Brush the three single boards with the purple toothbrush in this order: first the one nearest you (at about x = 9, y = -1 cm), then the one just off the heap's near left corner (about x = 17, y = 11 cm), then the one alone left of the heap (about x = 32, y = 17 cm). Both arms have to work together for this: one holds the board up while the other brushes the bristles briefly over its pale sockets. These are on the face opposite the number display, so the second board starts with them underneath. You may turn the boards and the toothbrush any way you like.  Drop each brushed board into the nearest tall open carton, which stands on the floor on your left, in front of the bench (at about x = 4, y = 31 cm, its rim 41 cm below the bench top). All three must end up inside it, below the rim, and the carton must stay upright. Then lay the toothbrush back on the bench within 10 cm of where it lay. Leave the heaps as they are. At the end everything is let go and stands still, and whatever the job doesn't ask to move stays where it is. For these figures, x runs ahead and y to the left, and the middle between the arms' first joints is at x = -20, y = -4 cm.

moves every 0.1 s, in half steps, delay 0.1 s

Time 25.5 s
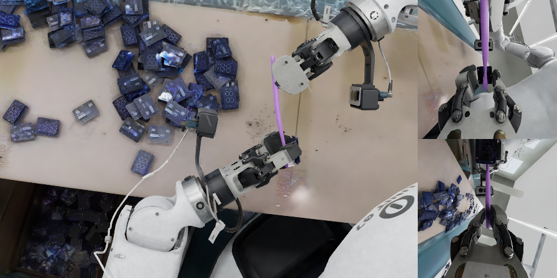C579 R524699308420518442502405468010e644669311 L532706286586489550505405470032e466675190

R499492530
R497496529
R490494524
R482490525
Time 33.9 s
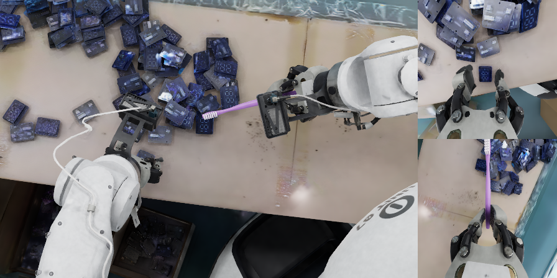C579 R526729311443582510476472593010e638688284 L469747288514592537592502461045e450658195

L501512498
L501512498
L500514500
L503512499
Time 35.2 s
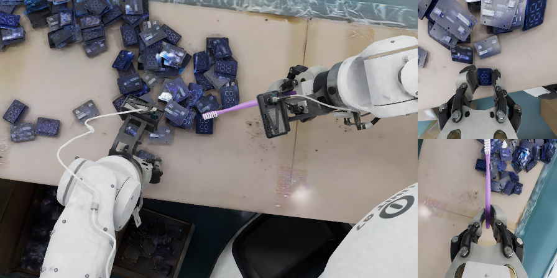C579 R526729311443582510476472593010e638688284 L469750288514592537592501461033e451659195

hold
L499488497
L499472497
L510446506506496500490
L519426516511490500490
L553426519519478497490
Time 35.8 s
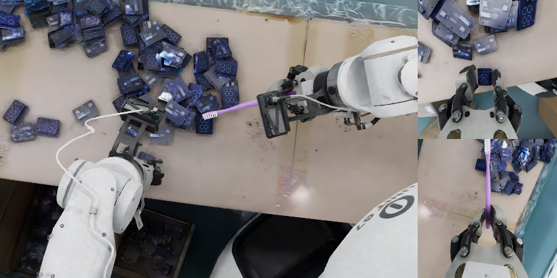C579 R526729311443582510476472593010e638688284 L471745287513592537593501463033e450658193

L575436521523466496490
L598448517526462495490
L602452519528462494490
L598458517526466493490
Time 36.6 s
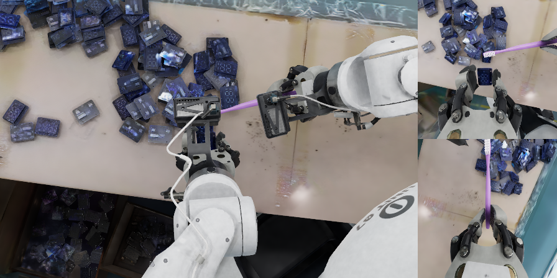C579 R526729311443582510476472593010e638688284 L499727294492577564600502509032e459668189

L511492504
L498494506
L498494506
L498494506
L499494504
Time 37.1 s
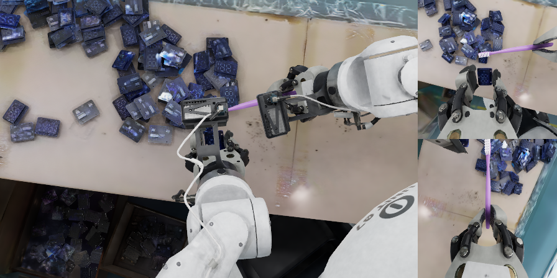C579 R526729311443582510476472593010e638688284 L501727294492576565599501511032e461670188

L499496504
hold
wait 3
R501506486499498502491
R503510471
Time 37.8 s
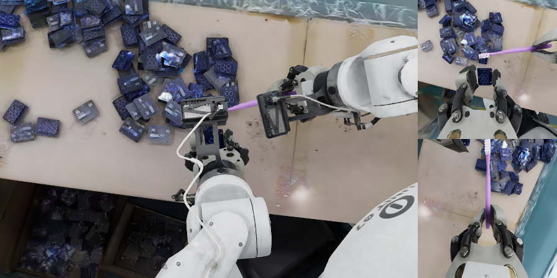C579 R526729311442581510476472593010e638688284 L501726294492575565599501511032e461670188

R507512460499498502491
R507510460
R507506466
R507502471
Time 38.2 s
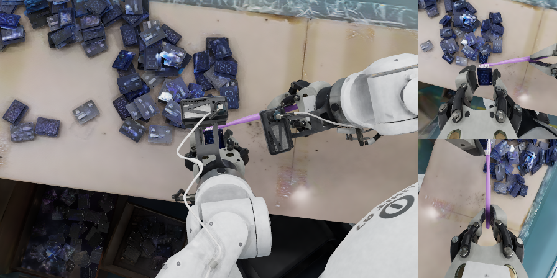C579 R527731304441580509475472593010e640687281 L501726294492575565599501511032e461670188

R505502470
R506506464
R502504473
R499500487
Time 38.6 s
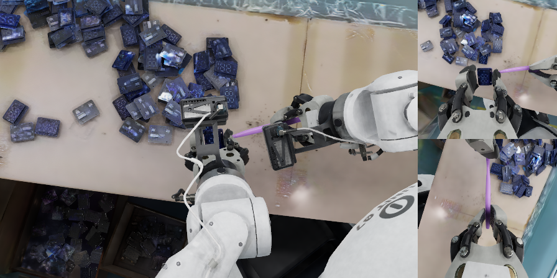C579 R528732299441581509475471593010e642687279 L501726294492575565599501511032e461670188

R497494512
R496488526
R496486533
R499488530
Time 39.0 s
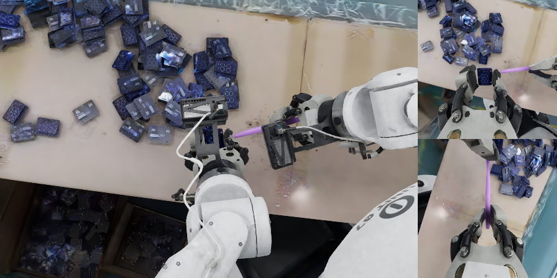C579 R527731299441581508475473593010e641687279 L501726294492575565599501512032e461670189

R503496508
R505502493
R506508474
R506510464
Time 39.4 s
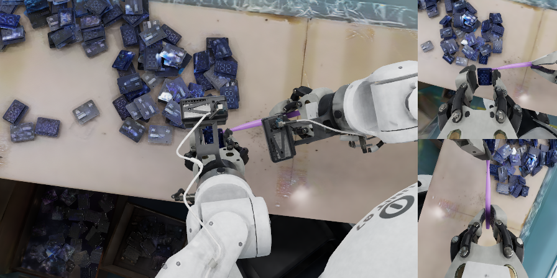C579 R527730301441580509475471593010e641687280 L501726294492575565599501512032e461670189

R502506473
R498502488
R497494514
R496488526
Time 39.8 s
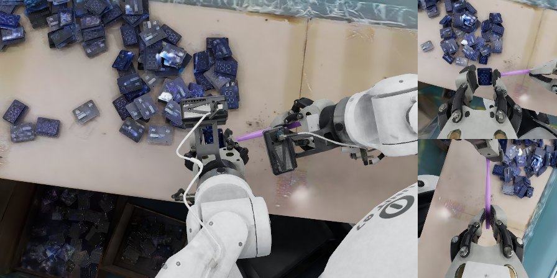C579 R528730297442581508475472593010e642687278 L501726294492575565599501512032e461670189

R498486533
R499488530
R503496510
R505502493
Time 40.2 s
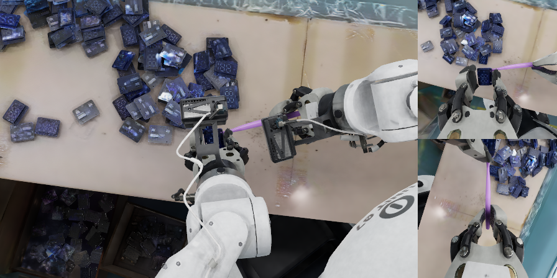C579 R527728302441580508475472593010e641687280 L501726294492575565599501512032e461670189

R506508474
R506512464
R502508473
R498502488
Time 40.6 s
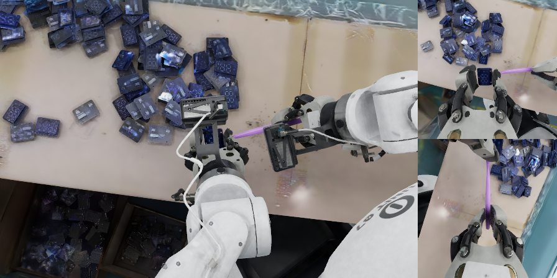C579 R528730298441581509475472593010e642687279 L501726294492575565599501512032e461670189

R497492512
R496488526
R497486535
R499488534
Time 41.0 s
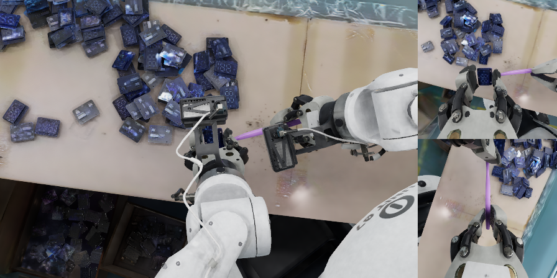C579 R527729298441581507474473593010e641687279 L501726295492575566599501512032e461670189

R498494542 L501502496
R496500552 L502504494
R497496563504504500491 L502504494
R496494548 L497498503
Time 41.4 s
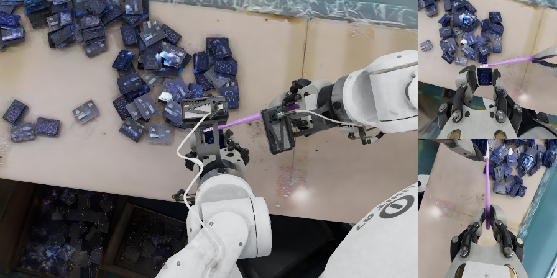C579 R527728306441581508475472593010e640687282 L501726294492576565599501511032e461670189

R498494533 L497496503
R500498515 L499498502
hold
hold
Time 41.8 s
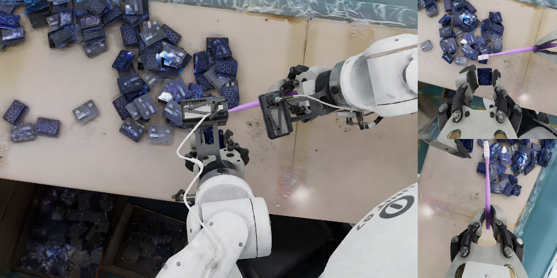C579 R526727310441581508475472593010e639687285 L501726294492576565599501511032e461670188

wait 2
R500494504506492507491 L484502485498492499490
R499486508513482511491 L469508469497486497490
R502480512519474516491 L449516445493476495490
R499474513523466522491 L436520429491468494490
R501472513525462523491 L427522417491462494490e519492419
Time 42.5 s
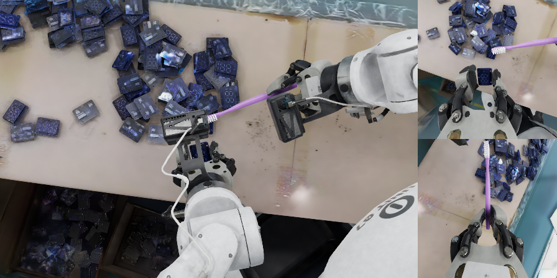C579 R525723312432573507465459584010e644683288 L493728287485577562597499525032e461668181

R502472516527462524491 L423524411490460494490e528492414
R502472516526460526491 L425528408488460491490
R502472518528460526491 L421524411490460492490
R501474520529460524491 L421528411490460494490
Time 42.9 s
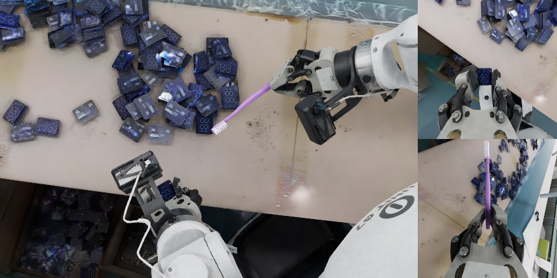C579 R525716314418557497454437562010e652673296 L478732270473582551586497551032e465665167

R500474517527460524491 L421530411490460494490e538488437
R497472518527462524491 L431554419490460494490e554512450
R498470516528462526491 L441576427490460494490
R498470516528460526491 L459600445490466494490
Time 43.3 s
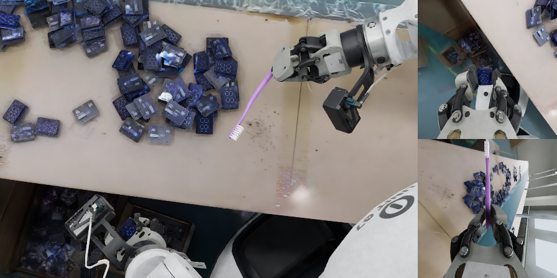C579 R524710317411542482454418534010e653667304 L462740255464586537568498573032e471665157

R499472519528460526491 L470610462491472494490
R496470520528462526491 L489618478494478493490e579566523
R494470519526462526491 L496620488495480496490e586568534
R493468519526460526491 L506624490496480494490
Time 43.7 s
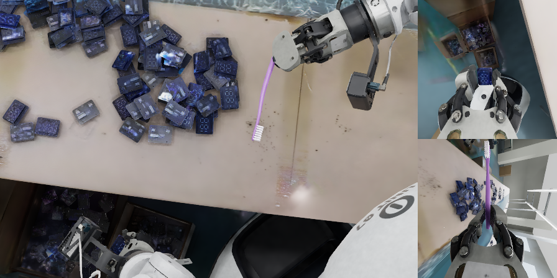C579 R524704319412530463466406504010e649666310 L457762249461588526554499584032e483674160

R493466519528460526491 L503624493495484496490
R493468519526464526491 L501612498495486496490
R493470517525466525491 L502602501495486496490
R494476515520472521491 L500576500497488497490e538528556
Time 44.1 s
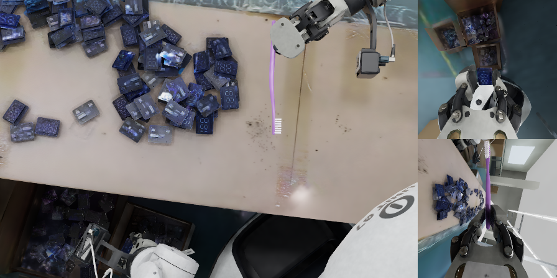C579 R524698322421523444487403478010e639668315 L457785248460590519544501590032e494684170

R493480512516478515491 L500556500499492497490e532520545
R495492507508490507491 L501530498501496498526
R497496503 L500510500500498500526
Re503490508 L499500502500500500522
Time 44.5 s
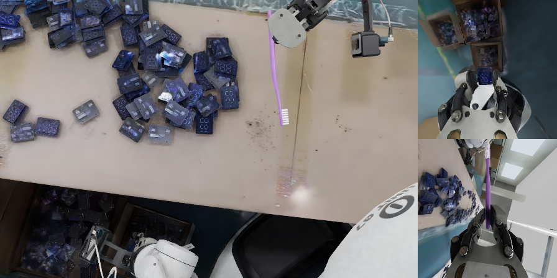C579 R523695324426522436499405469010e633669318 L457795248461591516540501591034e499687177

Re502490507 L501500503500500500506
hold
hold
hold
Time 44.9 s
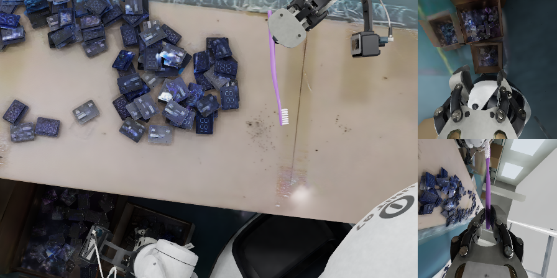C579 R523695324426522436499405469010e633668319 L457794248461590516540501592056e499687177

L500482500500502500500
L500462500500504500500
L500434500500508500500
L503416499498512499500
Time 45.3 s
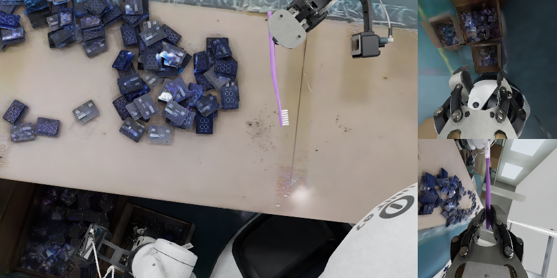C579 R523695324426522436499405469010e633668319 L457789248461591517542501591056e497686174

L501400503500514500500
L501394503502514501500e478470446
L500390506502516501500e480470453
L502390507501514498500
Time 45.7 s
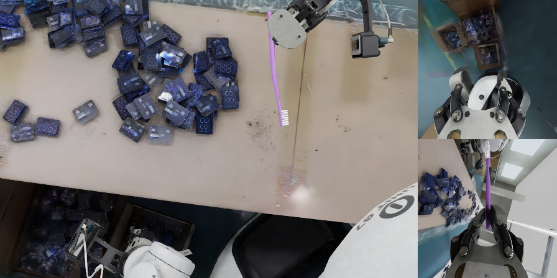C579 R523695324426522436499405469010e633668319 L457770248463591520550502586056e491680164

L491392522500516500500
L489396539500518500500
L482406562502520501500e466498525
L478416577502520501500e473512545
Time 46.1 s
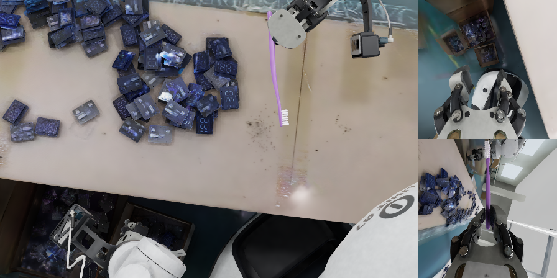C579 R523695324426522436499405469010e633668319 L456749253467592522560502580056e482675162

L476438594503518499500
L467452605504520501500
L469474606502518501500
L468484608500516500500
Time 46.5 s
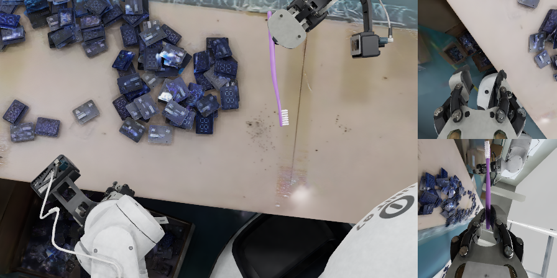C579 R523695324426522436499405469010e633668319 L451738271470592527570501571056e475678175

L470492609500516500500
L469494610500516500500
L473500607500516500500
L470504609500516500500
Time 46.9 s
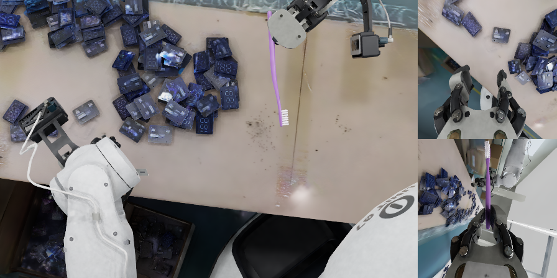C579 R523695324426522436499405469010e633668319 L445737292474592530578502562056e471678195

L473512595499514497500
L476516583499512497500
L484520556500508500500
L492522538500506500500
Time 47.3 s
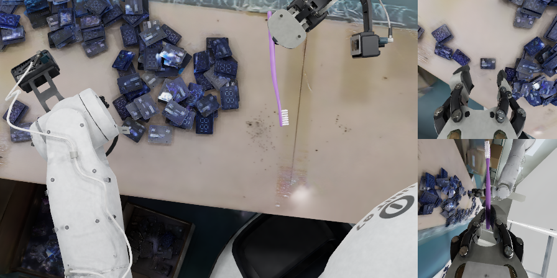C579 R523695324426522436499405469010e633668319 L440740310478592533584501555056e470676212

L499518514
L500506504
hold
hold
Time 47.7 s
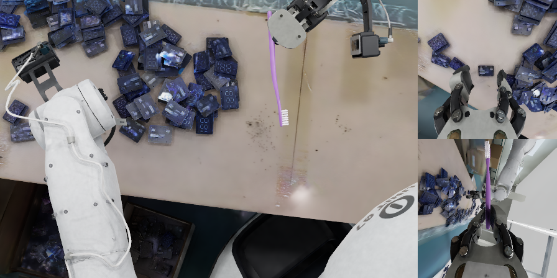C579 R523695324426522436499405469010e633668319 L439742313478592533585501553056e471675217

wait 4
L502512501
L502522501
L503518499
L503516499
L502518501
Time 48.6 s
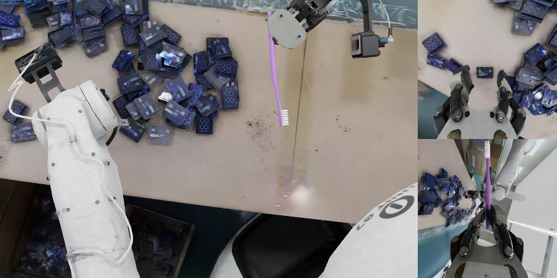C579 R523695324426522436499405469010e633668319 L439745314478592533585501553056e472675218

L501520498
L501518498
L501512498
L501510498
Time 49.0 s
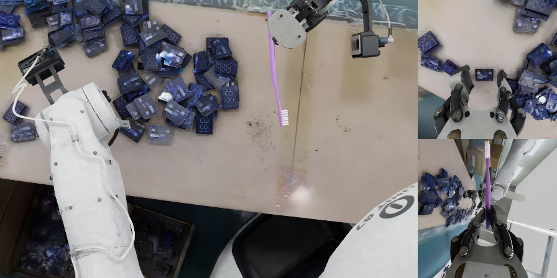C579 R523695324426522436499405469010e633668319 L440748314478592533585501553056e473675219

L501514498
L501510498
L501506498498500499460
L501502498500500500460
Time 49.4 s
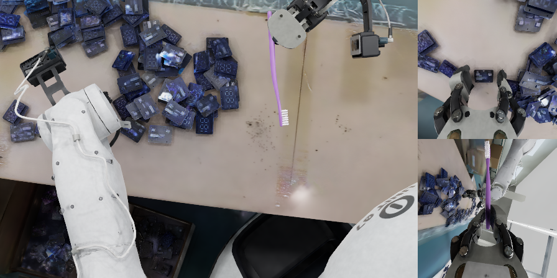C579 R523695324426522436499405469010e633668319 L440750314479592533585501553050e473675219

L501500498500500500460
L499500497500500500460
L499502497500500500460
L499502497500500500460
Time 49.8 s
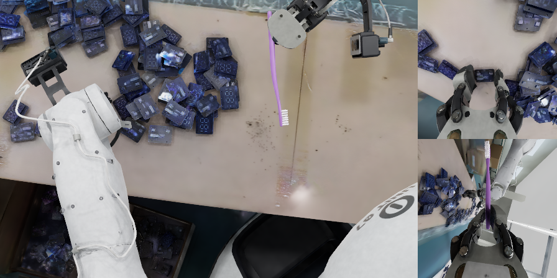C579 R523695324426522436499405469010e633668319 L440750314479592533585501553042e473675219

L499484497
L498466499
L512444496504502495490
L528428490507506488490
L557432475512510475490
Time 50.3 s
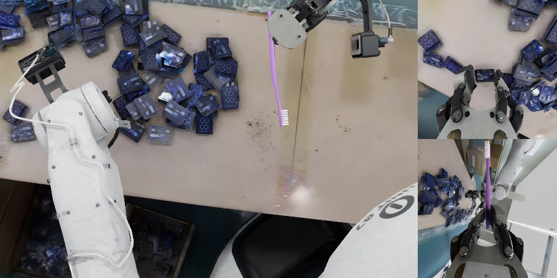C579 R523695324426522436499405469010e633668319 L442742313482592534586497551042e472676215

L580444465518516466490
L590456456519518462490
L591460454519516462490
L591460454519516462490
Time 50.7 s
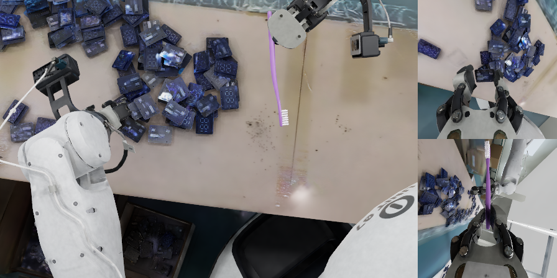C579 R523695324426522436499405469010e633668319 L459731306510588546587470539042e471678202

L592460453517518462490e503502428
L589460454518518460490e501496432
L587462453519516462490
L592464453517516462490
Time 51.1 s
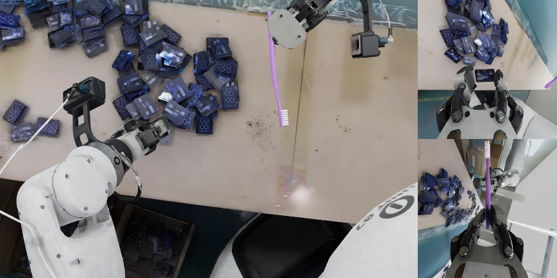C579 R523695324426522436499405469010e633668319 L479721297540574554578441522042e473679189

L594462453517518462490
L591462454517518462490e513496451
L593462455518516460490e510494454
L595472462518518460490
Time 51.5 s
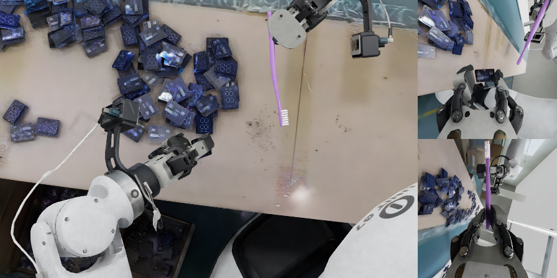C579 R523695324426522436499405469010e633668319 L498712288566551556559419503042e478681180

L600476475520520456490
L599484494520520454490
L597492506520520454490e517518539
L588498511517518457490e507514548
